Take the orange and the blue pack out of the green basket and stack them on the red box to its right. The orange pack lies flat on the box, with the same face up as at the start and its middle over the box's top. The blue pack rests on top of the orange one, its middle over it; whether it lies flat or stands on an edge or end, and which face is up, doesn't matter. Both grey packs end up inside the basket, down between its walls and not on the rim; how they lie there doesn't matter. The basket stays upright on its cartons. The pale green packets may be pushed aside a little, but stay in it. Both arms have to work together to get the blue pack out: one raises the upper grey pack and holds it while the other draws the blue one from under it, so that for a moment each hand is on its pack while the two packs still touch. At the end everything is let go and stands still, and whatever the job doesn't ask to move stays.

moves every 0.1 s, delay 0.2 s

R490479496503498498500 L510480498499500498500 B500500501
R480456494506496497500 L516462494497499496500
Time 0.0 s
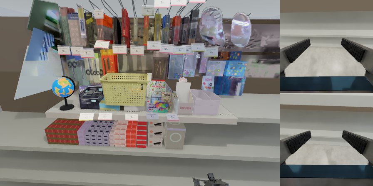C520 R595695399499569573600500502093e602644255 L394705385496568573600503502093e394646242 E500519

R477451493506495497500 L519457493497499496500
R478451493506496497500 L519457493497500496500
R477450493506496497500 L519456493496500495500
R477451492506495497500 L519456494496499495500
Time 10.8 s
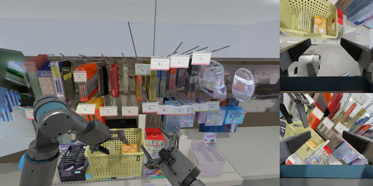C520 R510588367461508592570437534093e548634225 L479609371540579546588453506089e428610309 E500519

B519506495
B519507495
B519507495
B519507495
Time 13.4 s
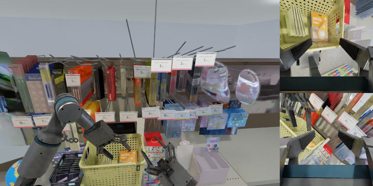C520 R511600365460507591569437535072e569642224 L482623372544586526588453509084e415606310 E500519

R500510500500500500494 L501513503496501500500
R500510500 L501512503497501499500
R499509500 L502511502497502499500
R500508500 L502510502497502500500e488495504
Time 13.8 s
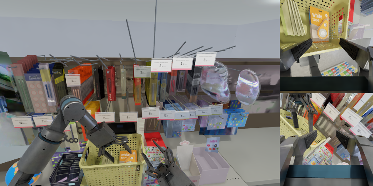C520 R511605365459507591569437536061e574643223 L483628373545587521587452509084e411605312 E500519

R500505500e507502502 L501506501e486494504
R500504500500500500490e507502502 L499506501
R500505500500500500490 L500508501499500500500
R500505500500500500493 L501508501498500500500
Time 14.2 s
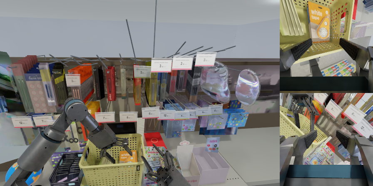C520 R511608365459507591569438536058e576643222 L484631374546587518587452509084e408604312 E500519

R500504500 L501506500
R500504500 L501505500499501499500e491497501
R500503500 L500505501e489496502
R500503500 L499505501
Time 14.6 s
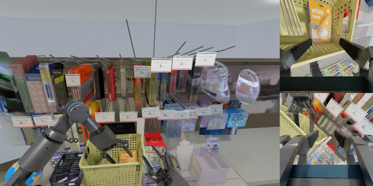C520 R511610365459507591569437536051e577644222 L484635374547587515587452509084e407605312 E500519

R499503500 L500504500499500500500
R500503500 L500504500
R500502500 L500503501
R500502500 L501503501499501500500
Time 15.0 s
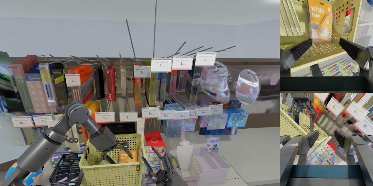C520 R511611365459507591569437536051e578644221 L484637374547587514587452509084e405604312 E500519

R500502500 L501504500e495496502
R500502500 L500503500e494497501
R499502500 L500503501
R499502500 L500503500
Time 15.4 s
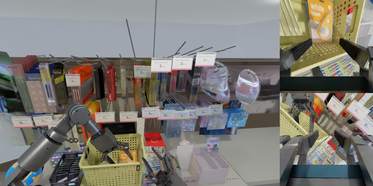C520 R511613365459507591569437536051e579644221 L484639374547587513587452509084e404604312 E500519

R500502500 L500504500499500500500
R500502500 L501504500
R500502500 L501503501
hold
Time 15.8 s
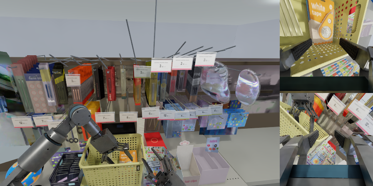C520 R511614365459507591569437536051e579644221 L484640375547587512587452510084e404604312 E500519

hold
Le496496502
Le497496502
hold
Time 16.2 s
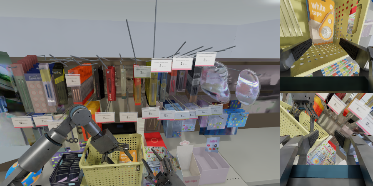C520 R511614365459507591569437536051e579644221 L485641375547587512587452509084e404604312 E500519

hold
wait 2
L500506500
L500512500
L501513499
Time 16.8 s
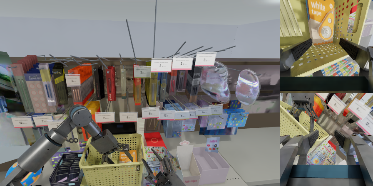C520 R511614365459507591569437536051e579644221 L485641375547587512587451509084e403605312 E500519

L500513500
L500508500
L500508500
L500512500
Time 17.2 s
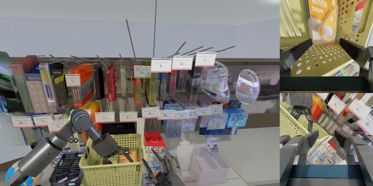C520 R511614365459507591569437536051e579644221 L485647375547587512587452509084e403607310 E500519

L500514500
L500514500
L500513499
L500508499
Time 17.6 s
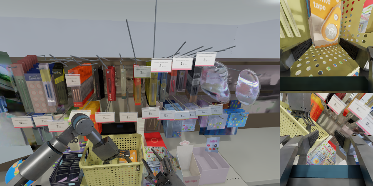C520 R511614365459507591569437536051e579644221 L485651375547587512587451509084e402609309 E500519

L501504500499500499500
L502504501500500498500
L499501499501500495487
L496498499501500492487
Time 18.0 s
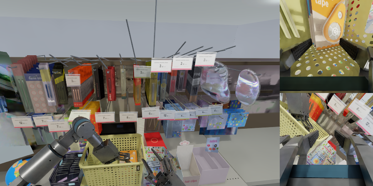C520 R511614365459507591569437536051e579644221 L486655375549587512586450509084e401612307 E500519

L494498499500500490483
L493498499500500488489
L495496499501500493489
L497494499500500499493
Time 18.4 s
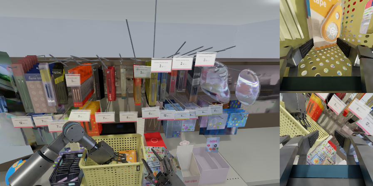C520 R511614365459507591569437536051e579644221 L484653375560579513579439508068e397616303 E500519

L496492499500500500488
L494491499500500500489
L494490499500500500485
L494490499500500500490
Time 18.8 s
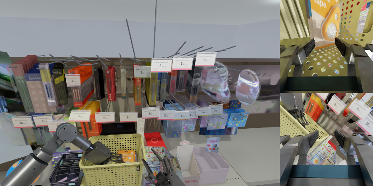C520 R511614365459507591569437536051e579644221 L482651374562577513577436508056e395617302 E500519

L495488499500500500485
L497486500500500500489
L499485500500500500485
L501485500500500500489
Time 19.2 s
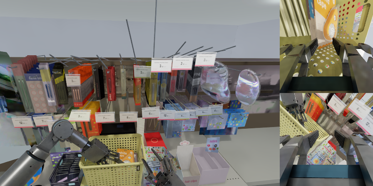C520 R511614365459507591569437536051e579644221 L480646374563577513577436508039e393615303 E500519

L503486500500500500486
L503486500500500500489
L503486501500500500470
L504488501500500500473
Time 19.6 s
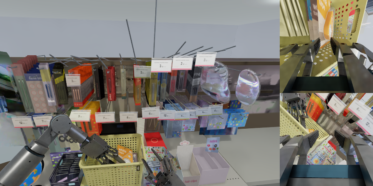C520 R511614365459507591569437536051e579644221 L480641374562577513577437508027e394612305 E500519

L504472499502500501478
L502457498502500501484
L504453499502500500482
L506455499502499500482
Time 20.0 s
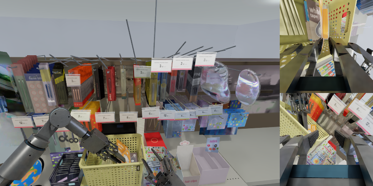C520 R511614365459507591569437536051e579644221 L481629374561578515578437508018e396607309 E500519

L510461500500496500482
L514467501498493499490
L520473502495490498490
L523479503493488498490
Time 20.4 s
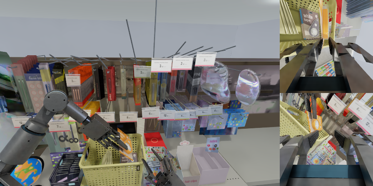C520 R511614365459507591569437536051e579644221 L486612374561577518576436514018e400598315 E500519

L524480502493488499490
L524480502493488499490
L514488501496494499490
L503496500
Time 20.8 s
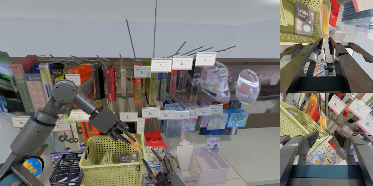C520 R511614365459507591569437536051e579644221 L496603375560578521569437535018e408593318 E500519

hold
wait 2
R497499505500498501500
R495498511501498501500
R495497513502498501500
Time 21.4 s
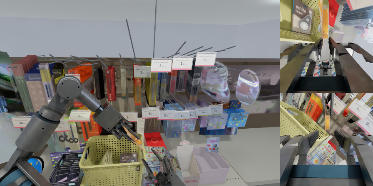C520 R510614366458507591569438537051e580644222 L497602375560578521569437536018e410590318 E500519

R494497512502498501500 Le491497501
R495497511502499501500 Le490496502
R495497512502498501500
R494497512502498501500
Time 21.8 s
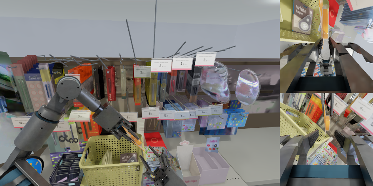C520 R508614370456505590569438537051e582645228 L497603375559578521569438536018e409590319 E500519

R494497512503498501500e504501515
R494497512503498501500
R495497512
R497497506501499500460 Le493497501
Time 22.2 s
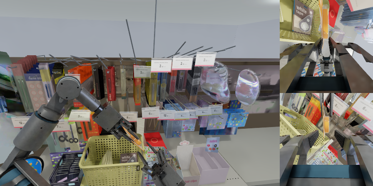C520 R505613376453500588569438537051e585646235 L497602375559578521569438536018e408590319 E500519

R499499501500500500460e504500504 Le493498501
R500500500500500500463
R500499500501500500481
R500499500500500500483
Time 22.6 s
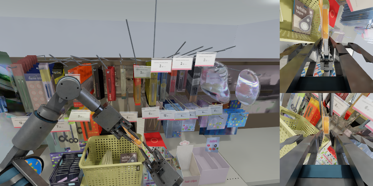C520 R504613378453500588569438537018e586647238 L497603375559578521569438537018e407589319 E500519

R500499500500500500483
R500499500500500500483
L499499500501500500532
L499497500500500500532
R504498501500501497490 L494495499500500500538
R508497502500503494490 L490492497500500500519
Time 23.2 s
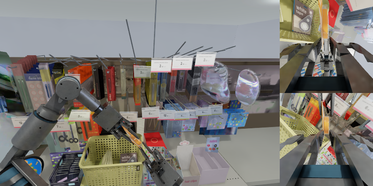C520 R504613378453500588569438537018e585647239 L497602375559578521569438536041e406589319 E500519

R509496503499504493490e483497497 L489491497500499500508
R509496502499503493490 L489491498
R506497501499502495490 L493494499
R505497502500502495490 L494503499500501501505
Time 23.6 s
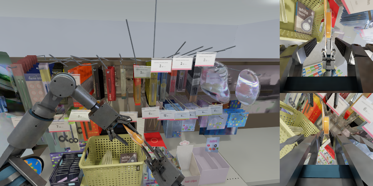C520 R507611379456504590564431534018e582646238 L493599374559578521569438536059e404588319 E500519

R507497503500502494490 L492509499500502501505
R508498503500502494490 L492510499501502501500
R508498503500502493490 L492511499501502502500
R507498503500501494490 L493510500500502502500
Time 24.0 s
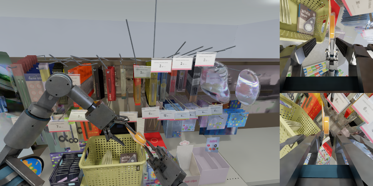C520 R510611380459508591560427533018e580646239 L490601373559578520571438534062e403588319 E500519

R507498504500500494490 L494511500500502502508
R507499505500500493490 L495512500501503502508
R508499505500501493490 L496513500501503502505
R508499505501501493490 L496513500501503502500
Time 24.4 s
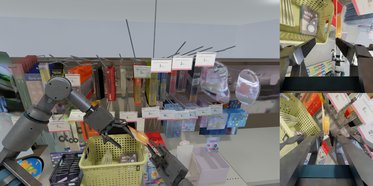C520 R513611381462512592551421532018e580646243 L487606373557580519574440530069e401590318 E500519

R507500505501500494490 L496512500501503502500
R507500505501500494490 L497512500500502502508e503505498
R507500506501500494490 L497513501501503502508e504505498
R508500506500500493490 L498513501501503502506
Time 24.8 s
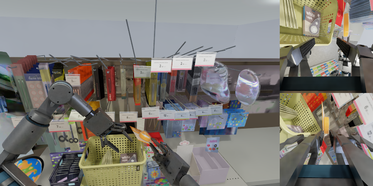C520 R517611384464515592543415531018e582646247 L485612373555582517578442526071e400592317 E500519

R508500506500500493490 L498513500500503503500
R507500506501500494490 L498512500501503503500
R507500505501500494490 L498512501501502502507
R507501505501499493490 L498513501501502502507
